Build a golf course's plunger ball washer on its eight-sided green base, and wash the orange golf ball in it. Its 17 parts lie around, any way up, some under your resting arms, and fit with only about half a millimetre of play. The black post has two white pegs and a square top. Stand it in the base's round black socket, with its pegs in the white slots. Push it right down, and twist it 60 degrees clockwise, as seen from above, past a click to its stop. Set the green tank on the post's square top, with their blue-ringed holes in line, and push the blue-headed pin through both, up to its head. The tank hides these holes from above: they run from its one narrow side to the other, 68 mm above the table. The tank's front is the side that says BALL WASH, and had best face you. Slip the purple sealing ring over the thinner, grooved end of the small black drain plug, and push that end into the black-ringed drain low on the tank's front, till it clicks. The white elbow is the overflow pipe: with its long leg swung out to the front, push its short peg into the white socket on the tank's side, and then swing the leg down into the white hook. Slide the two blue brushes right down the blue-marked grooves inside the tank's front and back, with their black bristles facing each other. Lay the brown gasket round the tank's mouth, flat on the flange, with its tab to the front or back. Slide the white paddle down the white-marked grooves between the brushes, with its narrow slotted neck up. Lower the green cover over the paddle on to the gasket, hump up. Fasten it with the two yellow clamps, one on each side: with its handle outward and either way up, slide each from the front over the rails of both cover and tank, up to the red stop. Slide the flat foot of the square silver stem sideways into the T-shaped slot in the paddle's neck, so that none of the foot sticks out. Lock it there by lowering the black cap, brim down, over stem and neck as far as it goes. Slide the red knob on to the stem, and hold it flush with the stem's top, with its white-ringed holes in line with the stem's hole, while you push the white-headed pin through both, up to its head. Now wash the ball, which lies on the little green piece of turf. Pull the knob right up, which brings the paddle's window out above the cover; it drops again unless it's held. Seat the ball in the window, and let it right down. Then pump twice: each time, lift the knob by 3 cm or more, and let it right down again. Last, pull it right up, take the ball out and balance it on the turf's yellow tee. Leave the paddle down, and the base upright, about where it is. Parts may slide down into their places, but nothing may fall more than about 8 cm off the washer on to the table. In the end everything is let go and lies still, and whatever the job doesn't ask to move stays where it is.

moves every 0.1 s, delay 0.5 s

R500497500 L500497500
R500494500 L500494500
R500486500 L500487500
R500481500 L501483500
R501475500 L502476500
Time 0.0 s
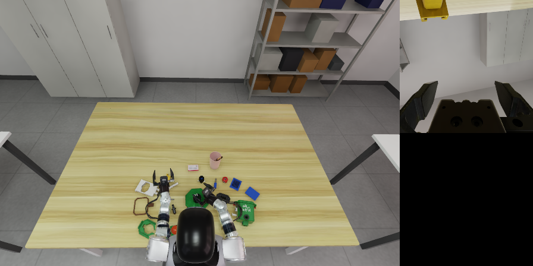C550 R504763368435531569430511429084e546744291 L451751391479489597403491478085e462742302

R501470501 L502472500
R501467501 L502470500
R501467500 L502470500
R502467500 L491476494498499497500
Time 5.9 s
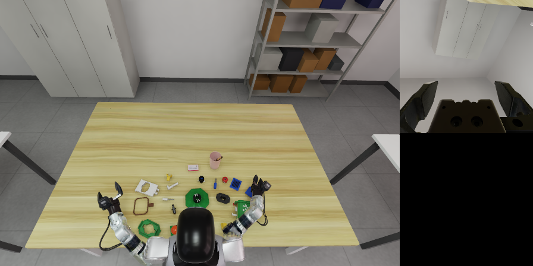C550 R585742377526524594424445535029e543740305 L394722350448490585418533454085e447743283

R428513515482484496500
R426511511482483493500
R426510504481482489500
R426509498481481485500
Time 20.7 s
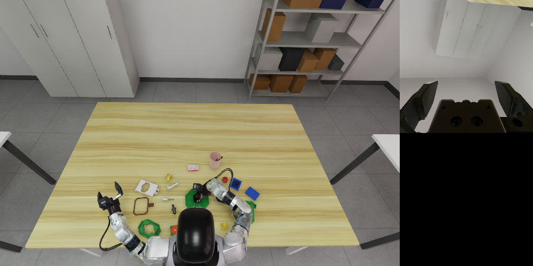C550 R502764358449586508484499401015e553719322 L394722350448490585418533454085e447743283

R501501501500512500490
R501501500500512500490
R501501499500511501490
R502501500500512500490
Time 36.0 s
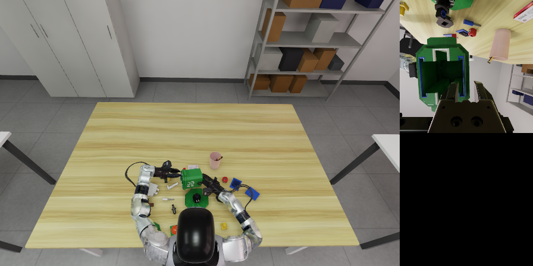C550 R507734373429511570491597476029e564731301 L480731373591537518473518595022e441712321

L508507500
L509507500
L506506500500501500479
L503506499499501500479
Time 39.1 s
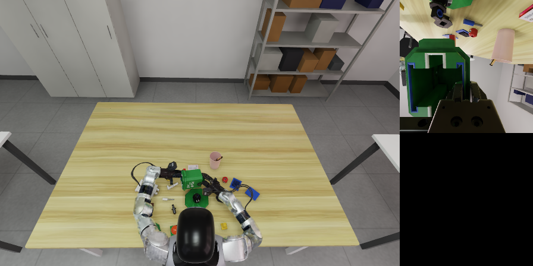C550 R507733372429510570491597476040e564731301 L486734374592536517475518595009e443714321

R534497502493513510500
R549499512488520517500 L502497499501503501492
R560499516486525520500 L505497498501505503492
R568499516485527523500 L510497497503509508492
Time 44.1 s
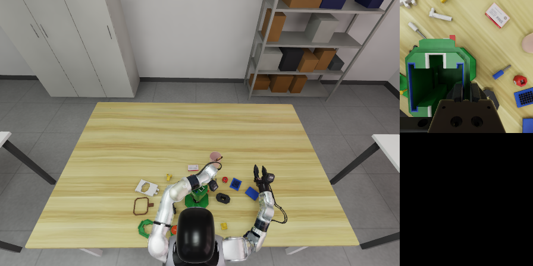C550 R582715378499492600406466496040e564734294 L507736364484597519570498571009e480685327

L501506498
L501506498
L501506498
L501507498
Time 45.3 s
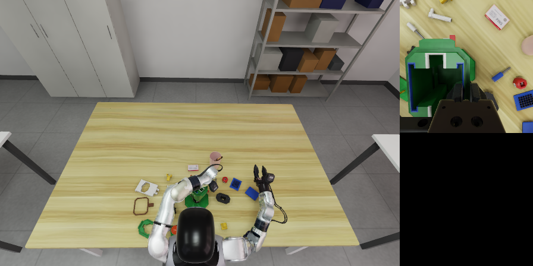C550 R582715378499492600406466496040e564734294 L507737364483596521569497572009e481684327

L499503498
L500500498
L500496498
L500497496497499499492
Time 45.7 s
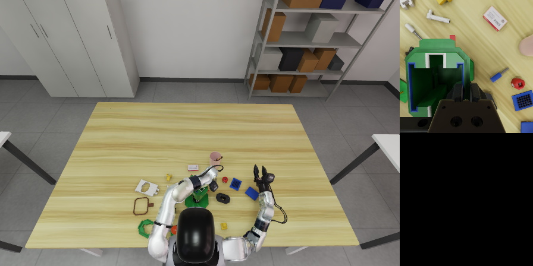C550 R582715378499492600406466496040e564734294 L507737365483596522569495572009e482683326

L501498495495499498492
L501498497496499498492
L502499498
hold
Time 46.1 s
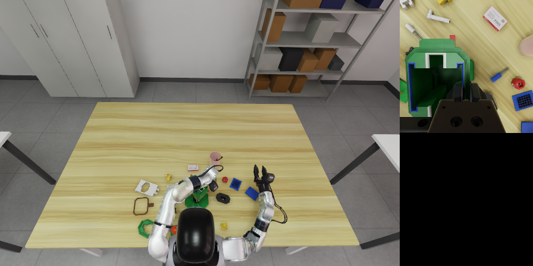C550 R582715378499492600406466496040e564734294 L507737365483596522570496572009e482683326

hold
hold
hold
hold
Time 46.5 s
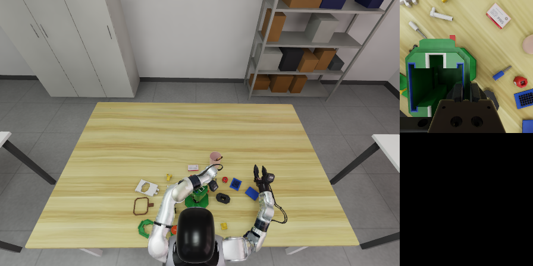C550 R582715378499492600406466496040e564734294 L507736364484597519569498572009e482683326

hold
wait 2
L500502499
L500505498
L500504498
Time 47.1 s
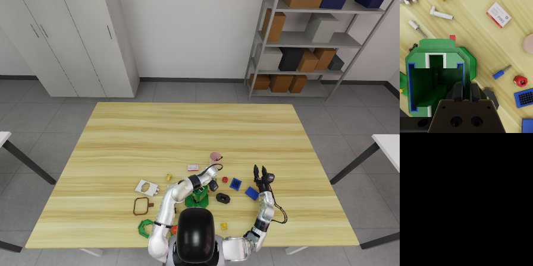C550 R582715378499492600406466496040e564734294 L507736364484597518569498573009e482683326

L500502499
L500502501
L500503501
L500504501
L499505500
L499506500
L500507500e503499498
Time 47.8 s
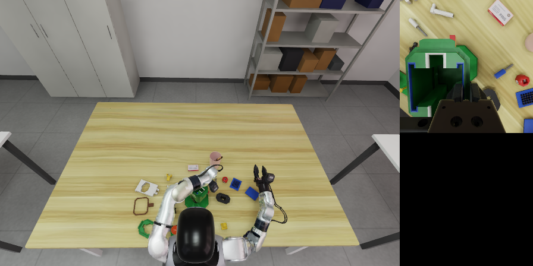C550 R582715378499492600406466496040e564734294 L508737363484597517569498572009e482683326

L500500500
hold
hold
hold
hold
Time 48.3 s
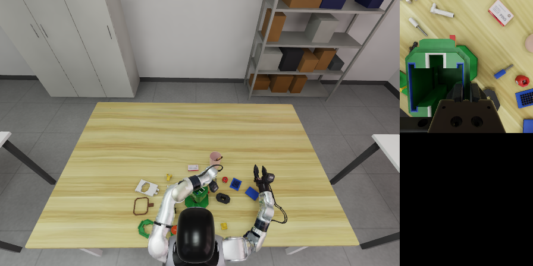C550 R582715378499492600406466496040e564734294 L508737363484597517568498573009e482683326

L500497500
L500494500
L499494502501500500492
L498494505503500500492
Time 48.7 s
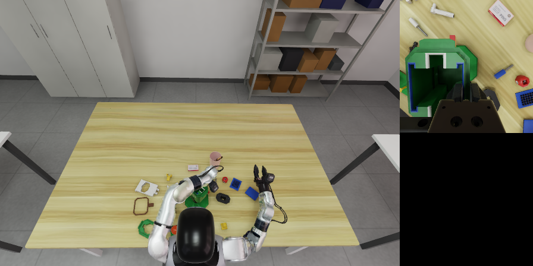C550 R582715378499492600406466496040e564734294 L508737363484597517568498573009e482682326

L498495506503500500492
L499495504
L499496503
L499496503
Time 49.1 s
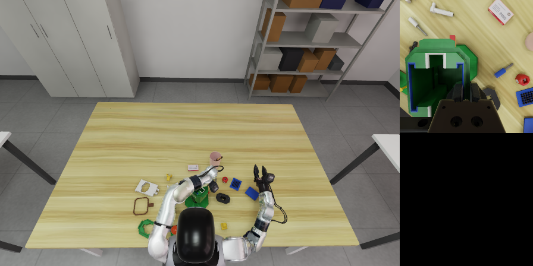C550 R582715378499492600406466496040e564734294 L508737363484597517569499572009e482682326

L499496503
L499496503
L499497503
L499498502
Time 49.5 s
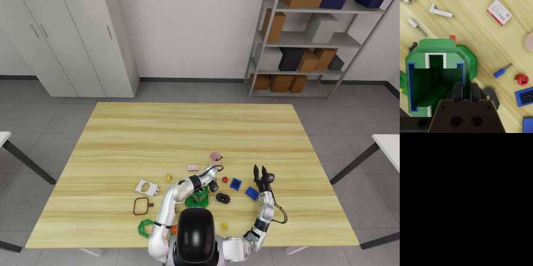C550 R582715378499492600406466496040e564734294 L508737363485597518569498572009e482682326

L500499502
L500499501
hold
hold
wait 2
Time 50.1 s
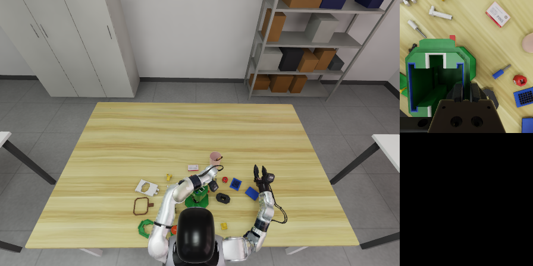C550 R582715378499492600406466496040e564734294 L508736364485597519569497572009e482681325

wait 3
L501503499
L502505498501500501492
L501505498
L500504499
L500503500
L500503501
L500504501
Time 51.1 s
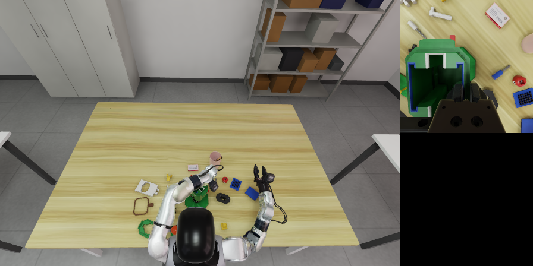C550 R582715378499492600406466496040e564734294 L508736364484597519569497572009e482681325

L500505500
L500506500
L499507500
L499509501
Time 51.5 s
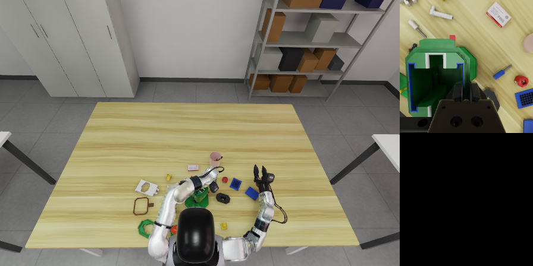C550 R582715378499492600406466496040e564734294 L508737363483597520569497572009e483682325

L499511501
L500508501
L500508501
L499509502
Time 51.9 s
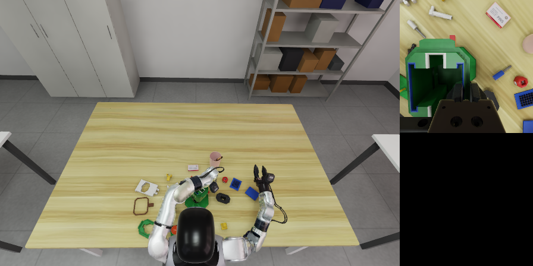C550 R582715378499492600406466496040e564734294 L508738363483596520569497572009e483682325

L499508501
L499507501e504501499
L500508501e504502499
L500508500
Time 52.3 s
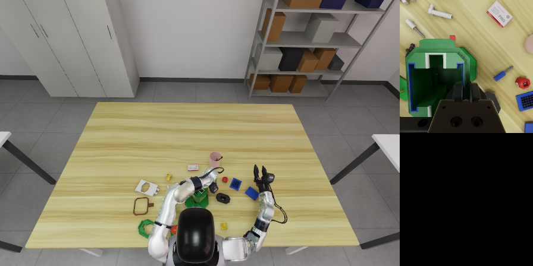C550 R582715378499492600406466496040e564734294 L508740363483597520569497572009e483683326

L499506501
L500505500
L500505500
L500505500
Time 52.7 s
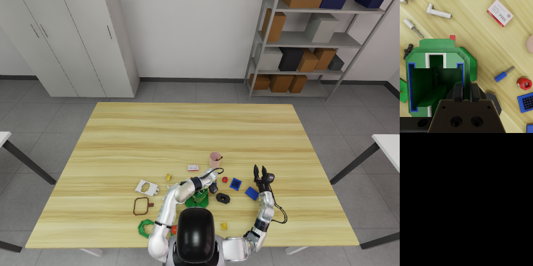C550 R582715378499492600406466496040e564734294 L507742364483596520569497572009e483684326

L500505500
L500500500
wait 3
L500501500500500500514
L500501500500500500507
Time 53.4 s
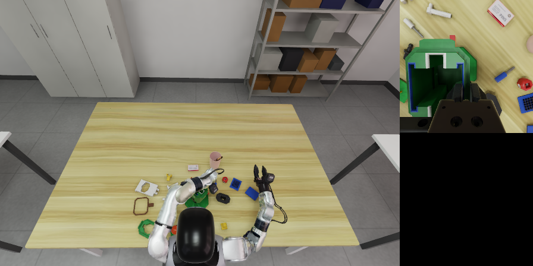C550 R582715378499492600406466496040e564734294 L507742364483597520569497572009e484684326

hold
hold
hold
hold
hold
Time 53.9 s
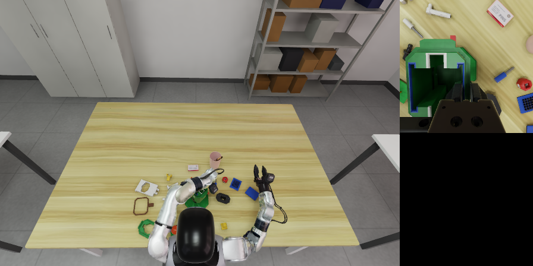C550 R582715378499492600406466496040e564734294 L507742364483596520569497572014e484684326

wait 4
R498503500499500500500 L501497499
R496507501498500499500 L501494498
R489517502494499498500 L503487497
R484526503491499497500 L504481496
R472541504486497494500 L504476496499498498500
R463553505483496491500 L504473496499497497500
R455558505481496489500 L502475500494490486500
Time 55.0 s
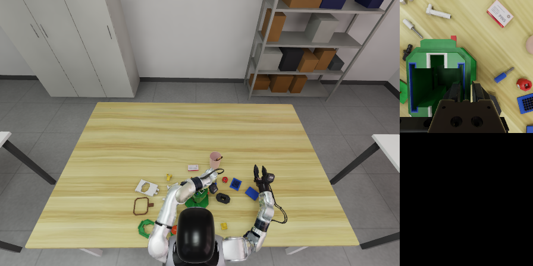C550 R582715378499492600406466496040e564735294 L507742364483596521569497572016e484683326

R451557505481495487500 L500478504489483476500
R448555503482494487500 L498483506485479468500
R448555500482493487500 L500488504483480467500
R448555496482492488500 L502492500482482467500
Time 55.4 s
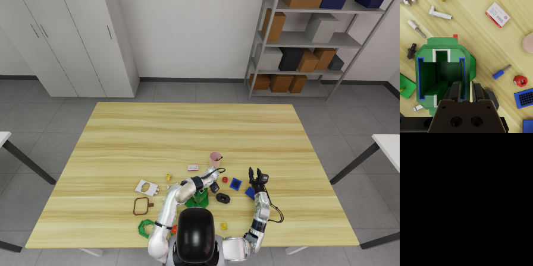C550 R575725379497504600405470498040e562736293 L509736363483596520569497573016e483681325

R448555492482491489500 L503492500483482466500
R450555486482491490500 L505493499483482465500
R451555481481491491500 L507494499484483464500
R460544481485492492500 L510493498485483464500
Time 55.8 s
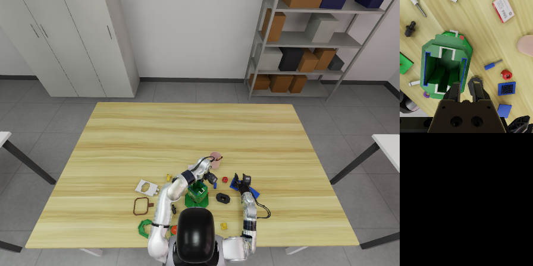C550 R559744381493526596401483498040e558739293 L507729364507600507550491586016e476679326

R469535483487493494500 L511490498487483463500
R480522488492495496500 L511486498488482463500
R485517490494496498500 L509483499490482463500
R490509494497498499500 L505478500492480464500
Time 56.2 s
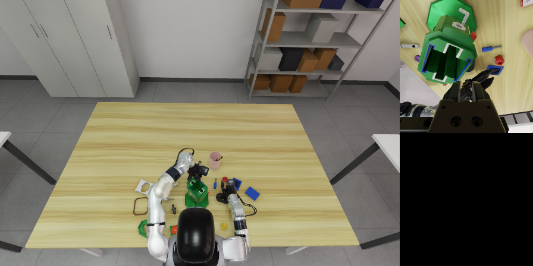C550 R542762378488546588401494490040e553741293 L506729365545589492524496597016e464684329

R493506496 L501475501494477464500
R496504497 L493471502497474467500
R497503498 L484468504500471469500
R497503498 L471467509503468474500
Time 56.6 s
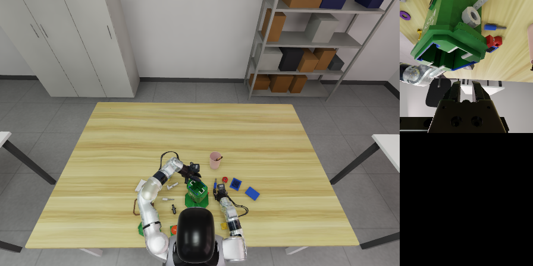C550 R533772373486558580401499483040e550743293 L506729365579562495500508600016e451692327

R497503498 L461468512505466477500
R498502498 L450471515506465482500
R499501499 L444473516507465486500
L439476516507466489500e485501469
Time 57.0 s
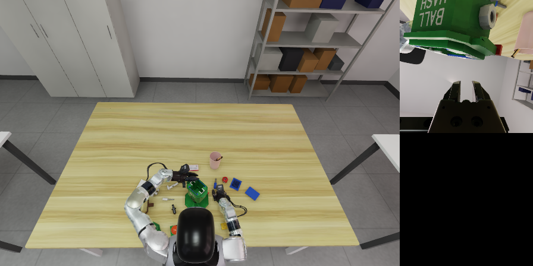C550 R532773372485559579402500482040e549743293 L502726367593530521472520594016e437699320

L437480515507468491500e488502473
L435479513508470492500
L434475512509471494500
L432482508508471494500
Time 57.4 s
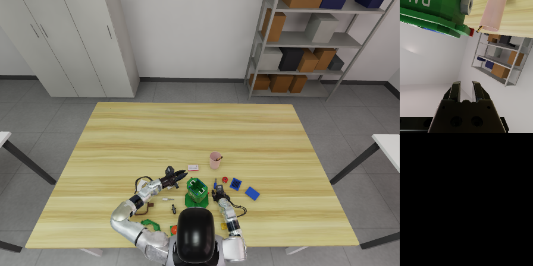C550 R531774372485560579402499482040e549743293 L486720371579510561439526575016e427700307

L431487505507472495500
L429490501506473496500
L427491499505473497500
L445493497504480497500e498503490
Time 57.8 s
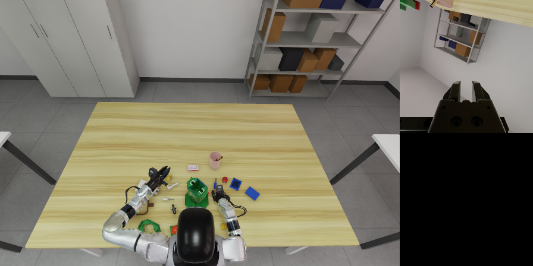C550 R531774371485560579402499482040e549743293 L462717376550501587417529547016e422700298

L462493497504486498500
L474488498506490499500
L477488499505492499500
L484494498503494499500
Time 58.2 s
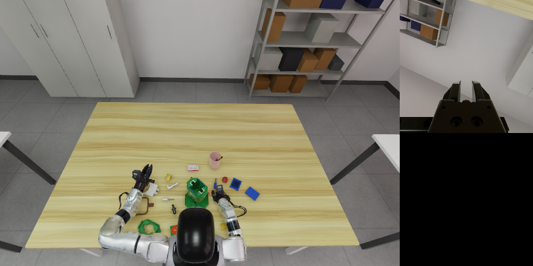C550 R531774371485560579402499482040e549743293 L439715378519494598407531520016e421698293

L493493500502497499500
L500492501
L501495500
L501495500
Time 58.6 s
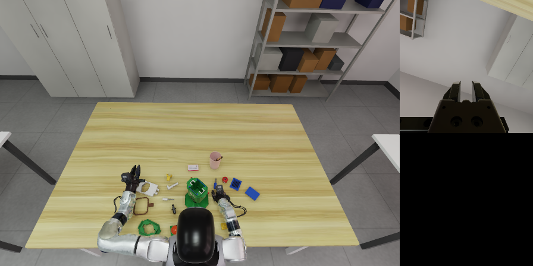C550 R531774371485560579402499482040e549743293 L425716377501492600405532504016e421699291

L501496500
L500497500
hold
hold
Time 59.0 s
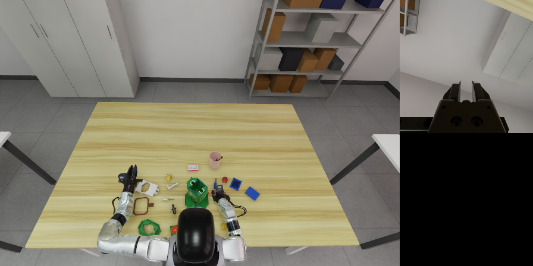C550 R531774371485560579402499482040e549743293 L422715376497491600406533500016e420700290

hold
hold
hold
hold
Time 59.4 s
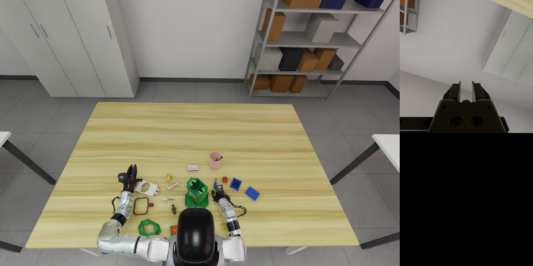C550 R531774371485560579402499482040e549743293 L421714377497490599406533500016e420700290

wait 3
R499504504
R498506508
R499509510
R499509508
R500509506
R500506503
R500505503
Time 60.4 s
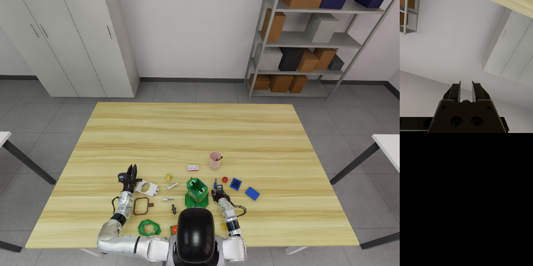C550 R531774372485559579402499482040e549743294 L421714377497490599406533500016e420700290

R499505504
R499505505
R499506504
R499504503500500500460
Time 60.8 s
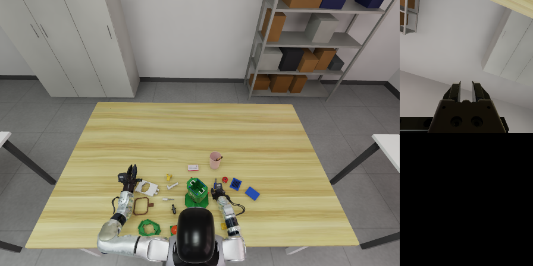C550 R531776375485560579402499482040e548742297 L421714377497490599406533500016e420700290

R499503501500500500460
R500501500500499500475
R500501500500499499482
R500501500500500499482
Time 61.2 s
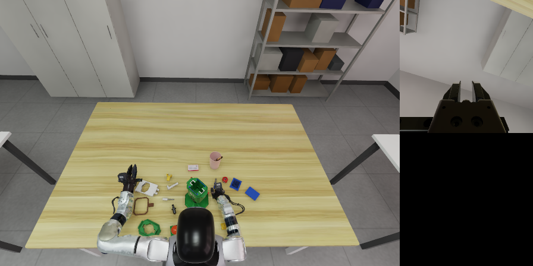C550 R530778377486560579402499482040e547742298 L421714377497490599406533500016e420700290

R500501500500500499482
hold
hold
hold
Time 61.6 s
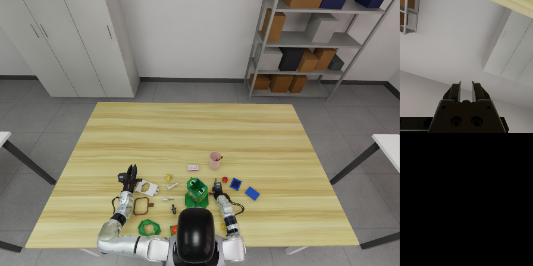C550 R530778377485560579402499482019e547742298 L421714377497490599406533500016e420700290

hold
R501498499
R501495499
R500488499
R500481500
R503477498
R506475496501501499490
R515475483505501493490
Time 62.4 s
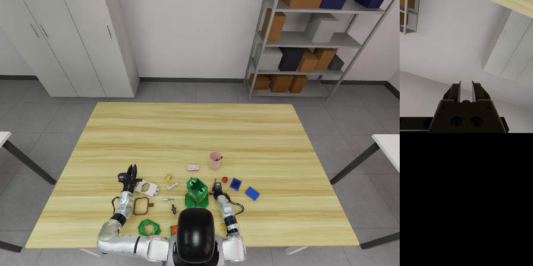C550 R530778377485560579402500482019e547742298 L421714377497490599406533500016e420700290

R523479470507501487490
R520479461512491483490
R510478460515480481490
R489485464514470482490
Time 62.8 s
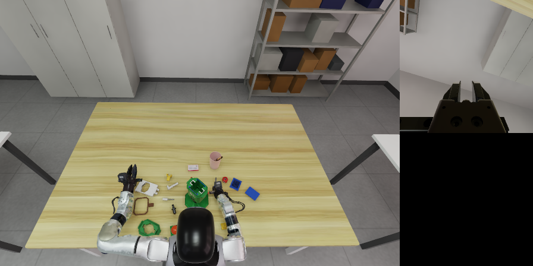C550 R531773377486560579402502481019e549742297 L421714377497490599406533500016e420700290

R469492469512465485490
R455496467511465488490
R449498460511467489490
R455494465509475493490
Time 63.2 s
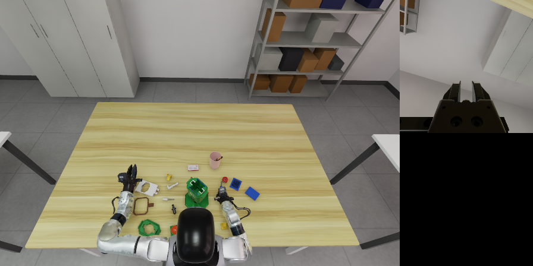C550 R539768365492557582404519478019e556741288 L421714377497490599406533500016e420700290

R465491473508483496490
R479492483505491499490
R487493488504495500490
R494496494
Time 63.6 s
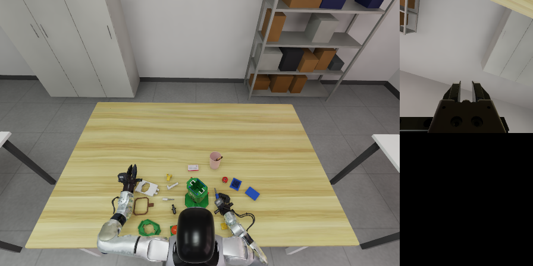C550 R530766353470550581425541447019e566735278 L421714377497490599406533500016e420700290

R498497497
R499497499
R500497499
R500497499
